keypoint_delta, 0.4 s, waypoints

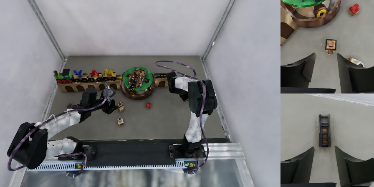R 344 852 542, 84 50 18, 23 -2 -97, 51. L -149 808 446, 67 51 53, 63 -1 -78, 51. Camera 902, 1 84 54, 100 -2 0

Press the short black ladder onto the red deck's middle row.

R500500500499500504501500495 L504502498507499486507498497
